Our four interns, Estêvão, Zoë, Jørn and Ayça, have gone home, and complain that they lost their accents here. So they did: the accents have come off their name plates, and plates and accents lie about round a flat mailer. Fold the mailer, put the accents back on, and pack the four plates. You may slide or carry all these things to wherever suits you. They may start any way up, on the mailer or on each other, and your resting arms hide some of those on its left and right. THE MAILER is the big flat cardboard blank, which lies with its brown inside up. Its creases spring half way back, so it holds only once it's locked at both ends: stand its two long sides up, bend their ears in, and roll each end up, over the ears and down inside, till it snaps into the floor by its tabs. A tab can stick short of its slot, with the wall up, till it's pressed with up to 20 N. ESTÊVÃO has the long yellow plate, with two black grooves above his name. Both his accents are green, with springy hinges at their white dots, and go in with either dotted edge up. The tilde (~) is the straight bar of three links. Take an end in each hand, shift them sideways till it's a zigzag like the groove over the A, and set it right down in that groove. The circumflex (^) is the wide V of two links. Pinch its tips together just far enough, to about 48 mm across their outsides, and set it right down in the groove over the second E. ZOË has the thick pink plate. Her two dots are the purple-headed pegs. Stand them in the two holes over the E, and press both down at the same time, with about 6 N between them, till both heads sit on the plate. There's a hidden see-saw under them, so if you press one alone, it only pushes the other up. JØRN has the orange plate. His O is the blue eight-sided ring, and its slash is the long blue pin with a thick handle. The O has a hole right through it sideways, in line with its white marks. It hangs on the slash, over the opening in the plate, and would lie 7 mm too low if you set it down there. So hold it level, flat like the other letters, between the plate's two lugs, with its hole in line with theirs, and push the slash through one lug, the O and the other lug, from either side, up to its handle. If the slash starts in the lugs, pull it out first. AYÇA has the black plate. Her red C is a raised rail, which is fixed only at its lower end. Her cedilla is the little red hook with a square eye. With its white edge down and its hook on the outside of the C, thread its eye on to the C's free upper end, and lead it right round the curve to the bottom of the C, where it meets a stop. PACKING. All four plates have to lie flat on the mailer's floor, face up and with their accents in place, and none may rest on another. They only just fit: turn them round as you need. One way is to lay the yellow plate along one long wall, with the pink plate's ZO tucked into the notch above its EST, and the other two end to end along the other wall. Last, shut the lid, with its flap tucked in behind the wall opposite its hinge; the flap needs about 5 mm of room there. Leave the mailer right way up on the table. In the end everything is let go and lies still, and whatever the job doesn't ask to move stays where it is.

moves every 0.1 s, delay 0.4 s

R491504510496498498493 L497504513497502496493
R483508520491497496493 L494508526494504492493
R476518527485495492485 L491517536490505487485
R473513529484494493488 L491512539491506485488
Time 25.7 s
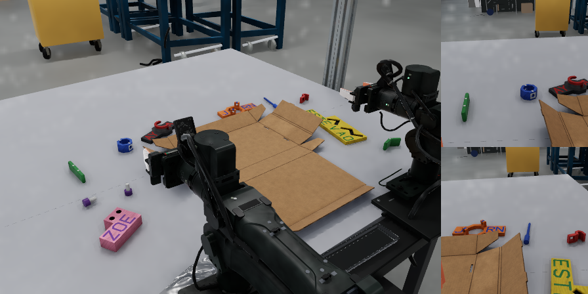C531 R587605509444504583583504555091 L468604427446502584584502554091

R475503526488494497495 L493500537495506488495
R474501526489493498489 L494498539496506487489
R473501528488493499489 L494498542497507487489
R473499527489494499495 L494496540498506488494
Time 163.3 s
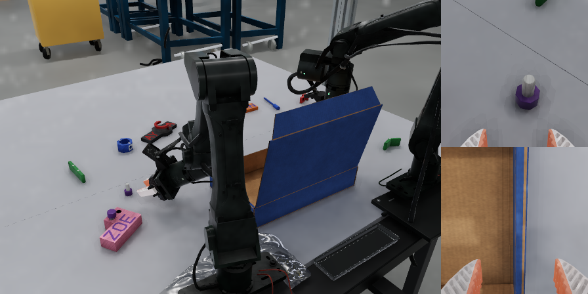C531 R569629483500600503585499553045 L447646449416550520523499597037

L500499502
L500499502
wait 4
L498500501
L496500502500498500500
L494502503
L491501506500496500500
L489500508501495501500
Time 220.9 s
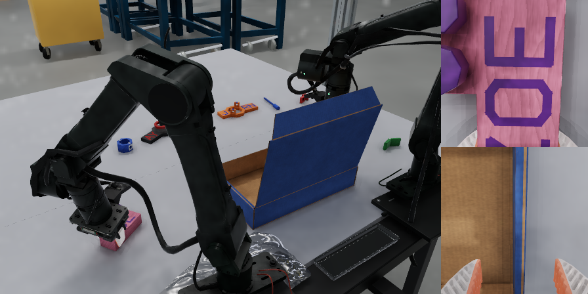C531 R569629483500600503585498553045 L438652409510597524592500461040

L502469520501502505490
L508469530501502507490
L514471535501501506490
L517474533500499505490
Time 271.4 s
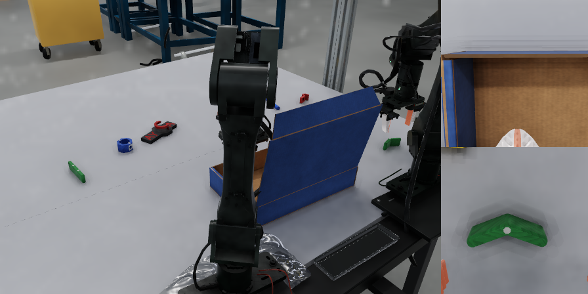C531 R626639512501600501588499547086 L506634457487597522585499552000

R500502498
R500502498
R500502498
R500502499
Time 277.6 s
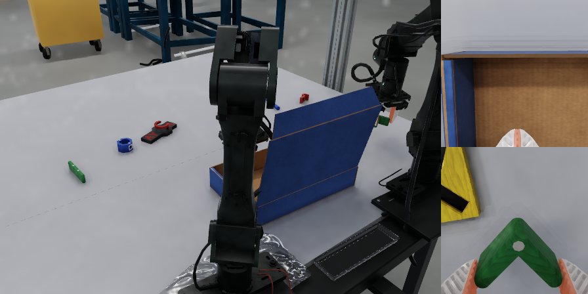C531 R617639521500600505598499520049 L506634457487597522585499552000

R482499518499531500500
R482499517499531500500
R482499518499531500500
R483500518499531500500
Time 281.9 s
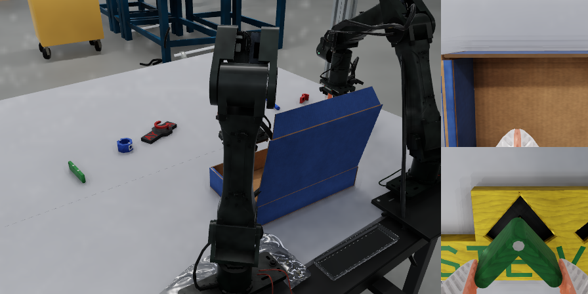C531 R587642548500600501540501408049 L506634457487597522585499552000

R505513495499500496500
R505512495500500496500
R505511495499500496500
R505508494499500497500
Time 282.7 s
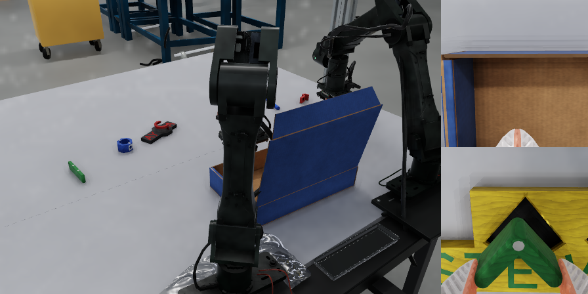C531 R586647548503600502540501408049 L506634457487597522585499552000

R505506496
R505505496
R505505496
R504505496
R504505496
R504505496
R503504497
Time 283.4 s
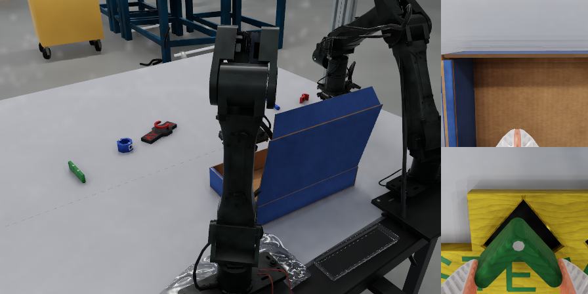C531 R587647548504600502540501408049 L506634457487597522585499552000

R503504497
R503503497
R503503497
R502502498
R502502499
R502502499
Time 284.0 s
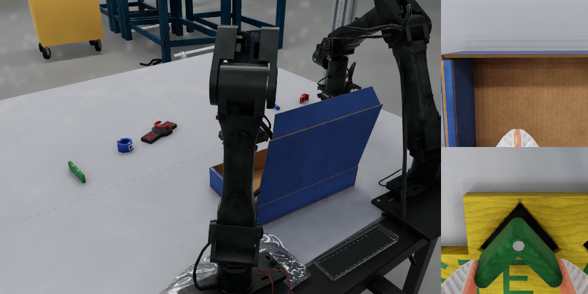C531 R587647548504600502540500408049 L506634457487597522585499552000

R502502499
R502501499
R502502499
R502502498
R501502498
R502501498
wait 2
R501502499
R501503500
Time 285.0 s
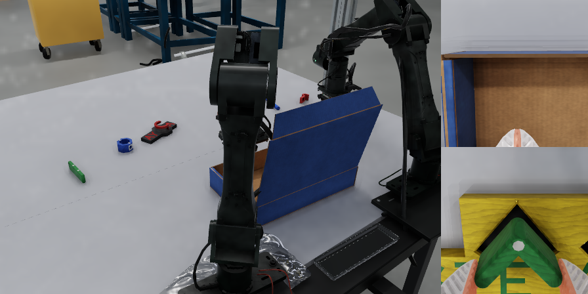C531 R588648547505600502540500408049 L506634457487597522585499552000

R501504501
R501505501
R501504500
R501502500
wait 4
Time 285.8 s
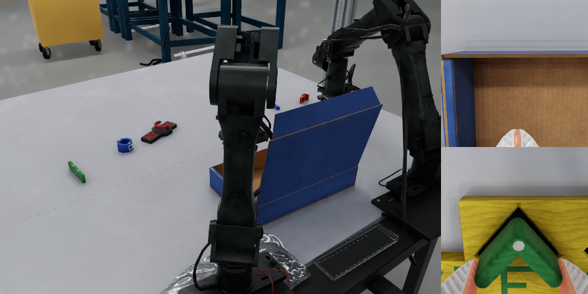C531 R588649548505600502540500408049 L506634457487597522585499552000

R501501500500500499500
hold
R501503499
R501504498
R501506497499500499500
R501506497
R501506496498500499500
R501506496
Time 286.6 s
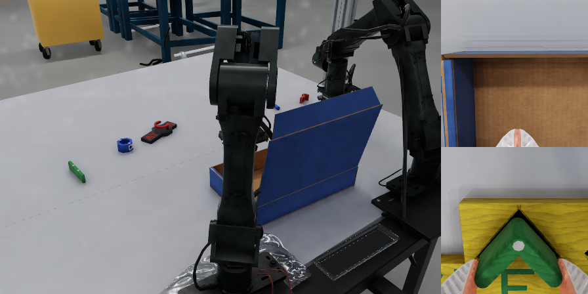C531 R588649548505600502540500408049 L506634457487597522585499552000

R501505496
R501504496
R500503498
R500502499499500500500
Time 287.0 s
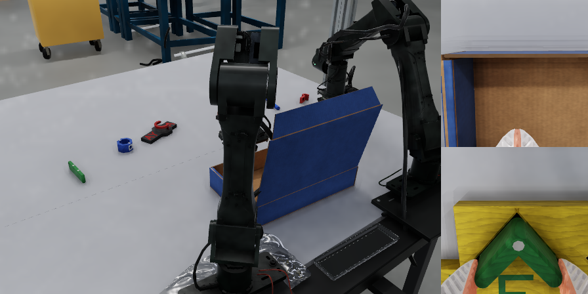C531 R588651547506600502540499408049 L506634457487597522585499552000

R499500500500500500500
R499499501
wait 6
R499499502
R499499502
hold
hold
R499499501501500500520
R499499501501500500520
R499499501501501500510
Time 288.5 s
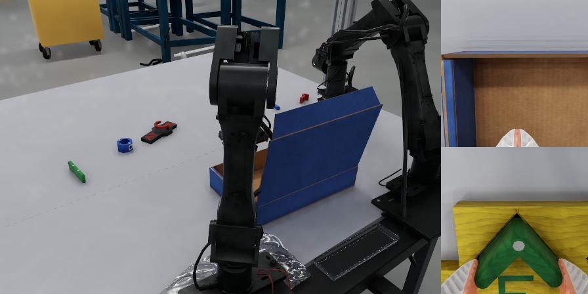C531 R588651547506600501540499408048 L506634457487597522585499552000

hold
R497487507504500502500
R494474514507500503500
R494467513507500503500
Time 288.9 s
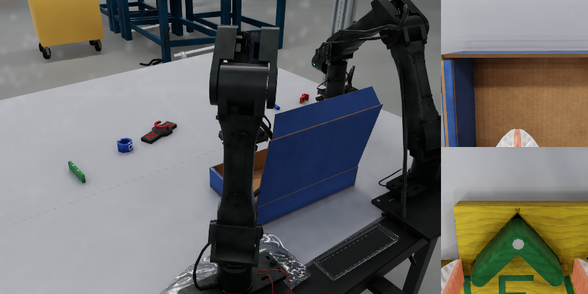C531 R588651547506600501540498408068 L506634457487597522585499552000

R496464509506500503500
R497462505505500502500
R497458505506500503500
R500468504505500504492
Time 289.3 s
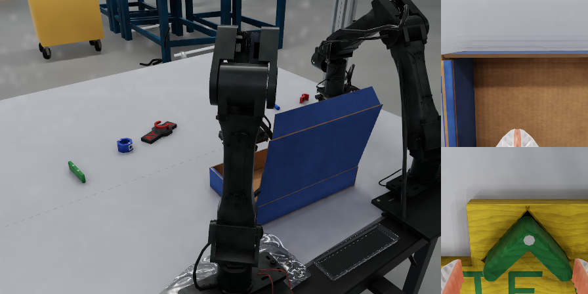C531 R587648550506600503540501408068 L506634457487597522585499552000

R504478503503500504492
R506487501501500504484
R505489500500500504484
R508491501499500505484
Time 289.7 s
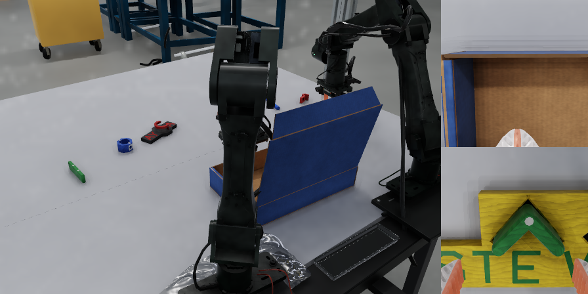C531 R587641550505600504540501408064 L506634457487597522585499552000

R509493501499500505484
R508493501499499505484
R505493501500499504486
R503493501500499504493
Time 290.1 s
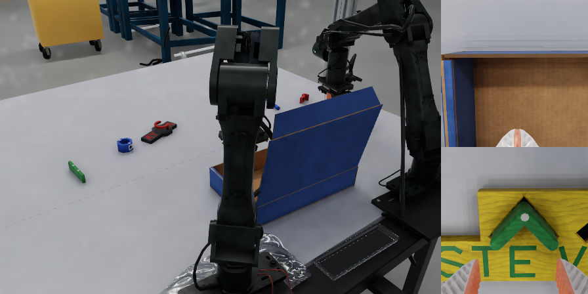C531 R588641549505600501540499408042 L506634457487597522585499552000

R502493501500499504500
R503493501501499504500
R503493502501500503500
R503493501501500503500
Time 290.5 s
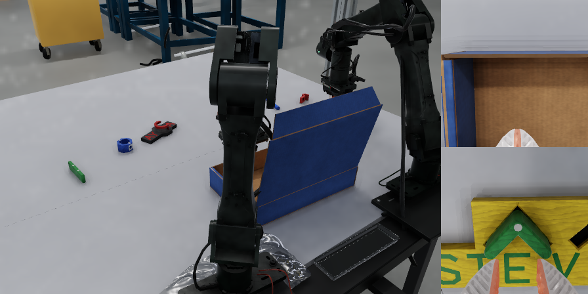C531 R590641549504600500540499408022 L506634457487597522585499552000

R503493501501500503500
R503493502501500503500
R503493501501500503500
R503493501501500503500
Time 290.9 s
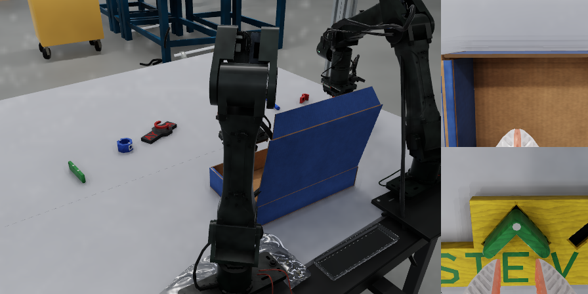C531 R590641548504600500540498408022 L506634457487597522585499552000

R503493501501500503500
R503493501501500503500
R503493501501500503500
R503497501501500503500
R502502501
R501505500
R501507498
R502508497
R502509497
R502511496
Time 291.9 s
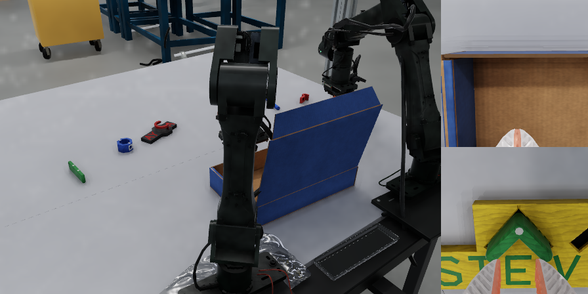C531 R590641549503600500539499408022 L506634457487597522585499552000

R502511496
R502509496
R502507496
R502507496
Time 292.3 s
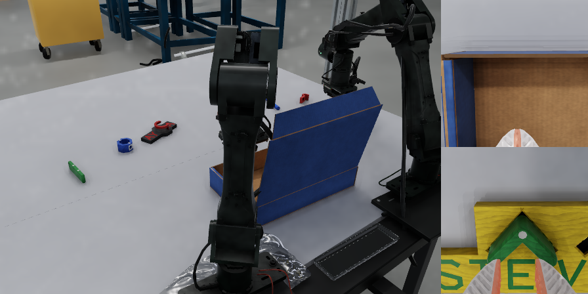C531 R590643550502600502540501408022 L506634457487597522585499552000

R502507496
R502507496
R502507496
R502507496
R502505497
R502503499
R501502499
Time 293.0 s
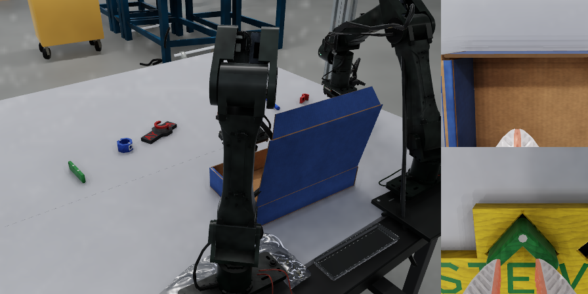C531 R590644549502600502540501408022 L506634457487597522585499552000

R500502499
R500502499
R500502499
R500502499
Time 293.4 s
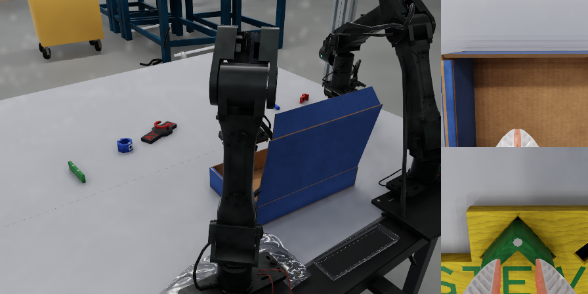C531 R590645549501600501540500408022 L506634457487597522585499552000

R500503499
R500502499
R500502499
hold
R500502499
R501503498499500500500
R501506497498500499500
R501508496497500499500
R502510495496500499500
R502510494496500499500
R503512492496500499500
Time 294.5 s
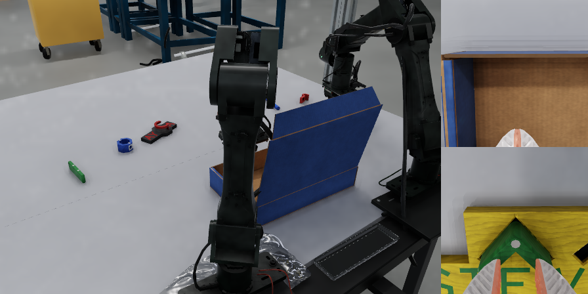C531 R591646548501600500540500408022 L506634457487597522585499552000

R503515491495500498500
R503516490494500498500
R504518489494500498500
R504518489494500498500
R504518488494500498500
R504519488494500498500
R504518488494500498500
R504517489494500498500
R503516490495500498500
R502512493496500499500
R502508496498500499500
R501505498499500500500
R500502500500500500500
R500501501
R500500502501500500500
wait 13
R498487508504500501500
R496473514507500502500
R496465513507500502500
R496457512507500502500
R496456509507498502500
R494456510509495502500
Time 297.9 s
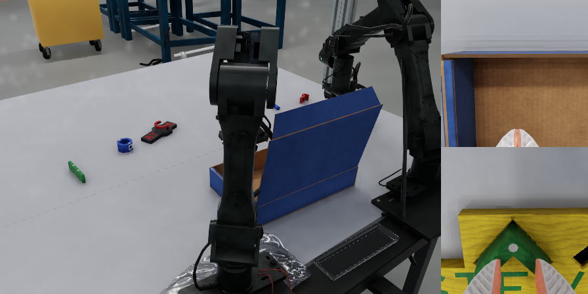C531 R591647548501600499540499408022 L506634457487597522585499552000

R492465511511488503506
R491473511512482503506
R490481509512477502508
R490488504510475500506
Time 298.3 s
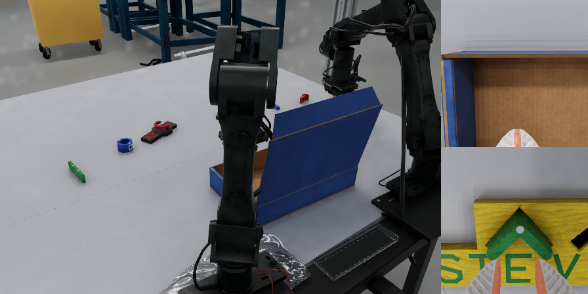C531 R590640549501600500540500409022 L506634457487597522585499552000

R491493500509473499508
R491494500509473499506
R489493500510472498508
R488492500510471498506
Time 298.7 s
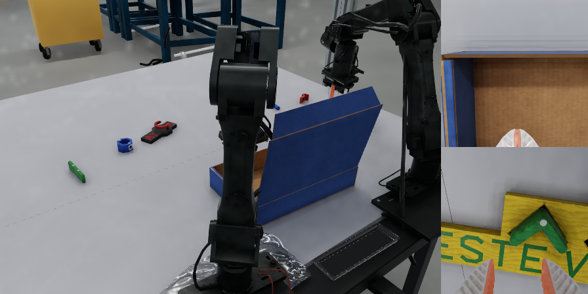C531 R589636553498599510556509418032 L506634457487597522585499552000

R488492499510471498508
R488492500510471497506
R488492500510472497508
R487492500511472497506
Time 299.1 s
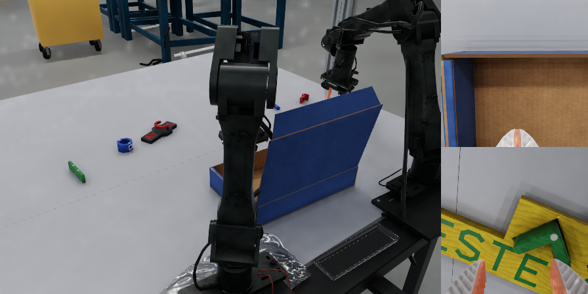C531 R588638553496599515572513432041 L506634457487597522585499552000

R487490501512472497508
R487488502512472496506
R487486503513472496506
R486486503513472495500
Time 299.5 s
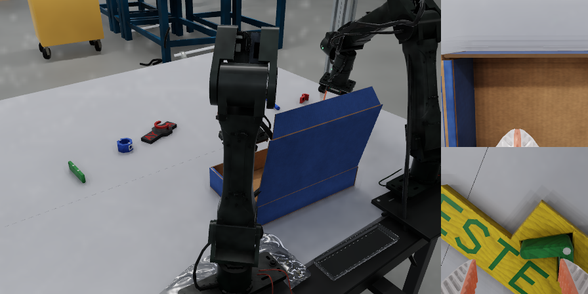C531 R587641554493597521588516455052 L506634457487597522585499552000

R487486503513472495500
R486487503514472495500
R487487503514473494500
R486487502513473494500
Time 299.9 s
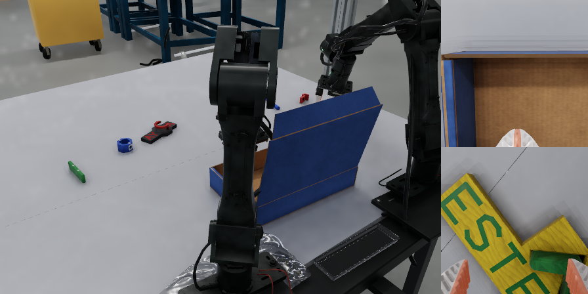C531 R584642555490595530597516483061 L506634457487597522585499552000

R486490502513475494500
R487492502512478494500
R488493500511480495500
R490491500508486496500
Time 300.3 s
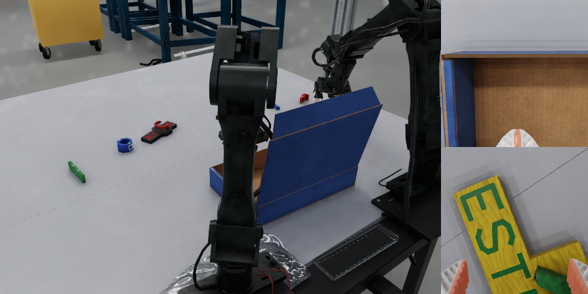C531 R582642557486592537599512507061 L506634457487597522585499552000

R491492500507489497500
R490492501507490498500
R490495500507490498500
R491494499505492499500
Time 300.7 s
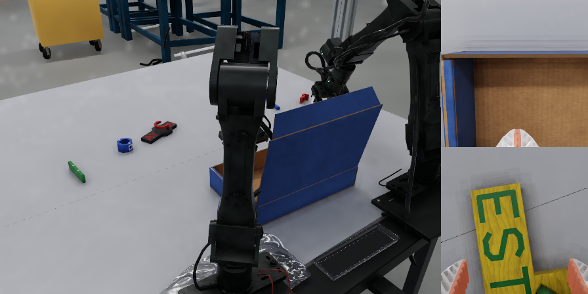C531 R581644558483589542596505527061 L506634457487597522585499552000

R492493499504494499500
R492492499503496500500
R492491500503497500500
R492491500503498501500
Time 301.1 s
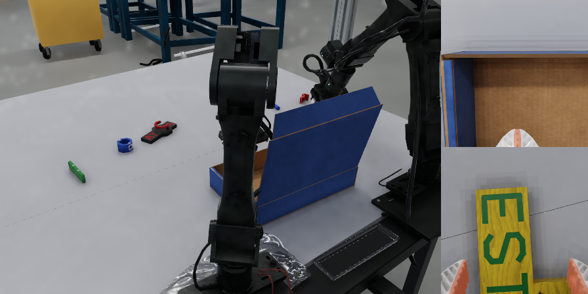C531 R580645558482587545593501536061 L506634457487597522585499552000

R492491500503498501500
R492491499502498501500
R492491499502498501500
R492491499502498501500
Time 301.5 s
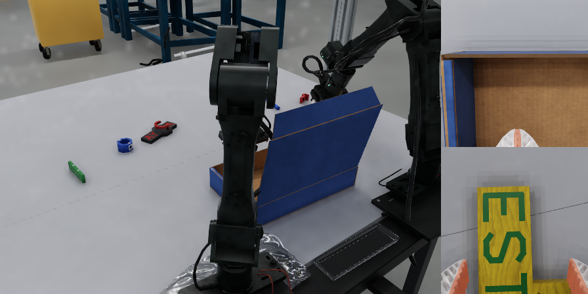C531 R580645558482587545593500538061 L506634457487597522585499552000

R492491499502498501500
R492491499502498501500
R492491499502498501500
R493491500
R495492501
R497493501
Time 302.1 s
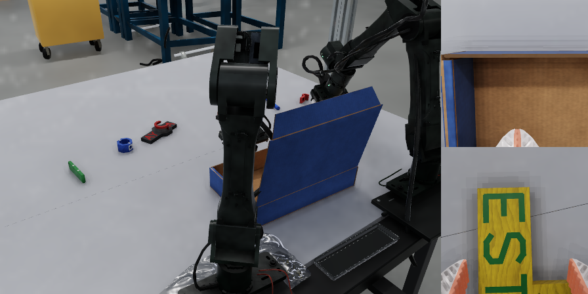C531 R580645558482587545593500538061 L506634457487597522585499552000

R498494501
R498494501
R498494501
R498494501
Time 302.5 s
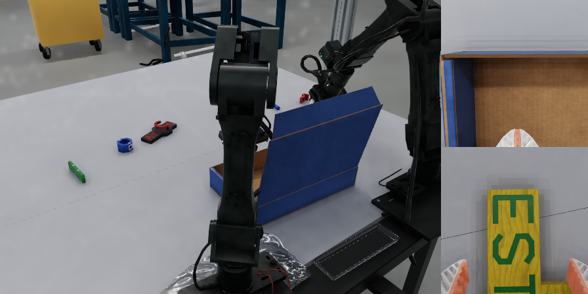C531 R579645558481587546592500539061 L506634457487597522585499552000

R499495501
R499497501
hold
hold
hold
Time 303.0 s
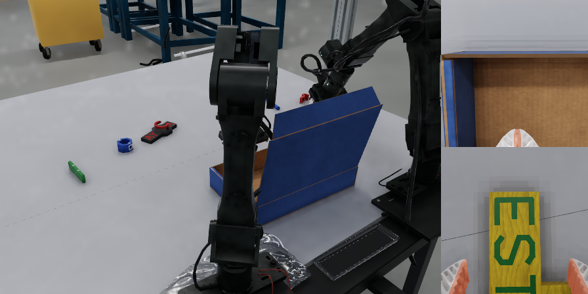C531 R578643558480586546592500539061 L506634457487597522585499552000

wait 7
R499500501
R499501502
R498505503
R497508505
R496512507
R496516507
R497521507
R497521507
R497520507
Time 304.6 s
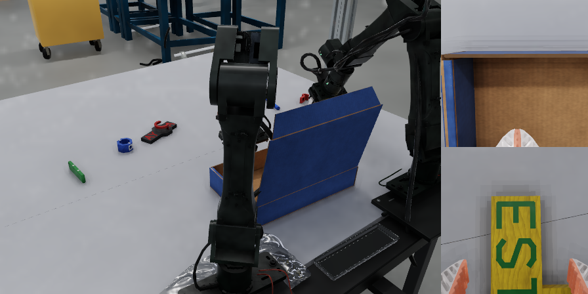C531 R578643559480586547592500539061 L506634457487597522585499552000

R497518507
R498516507
R498517506
R498517507
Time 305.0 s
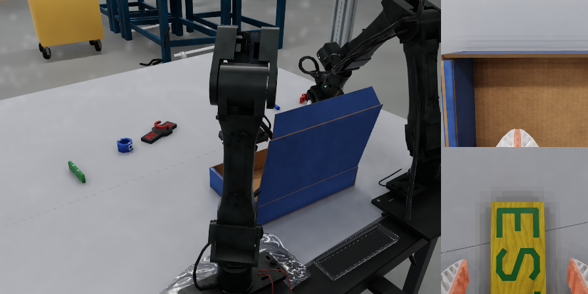C531 R577646560480586547592500540061 L506634457487597522585499552000

R498517506
R498515505
R499512504
R499511503
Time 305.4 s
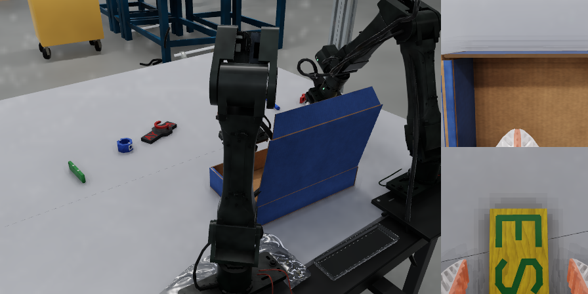C531 R576649562480586548592500540061 L506634457487597522585499552000

R500511503
R500511502
R500511502
R500511502
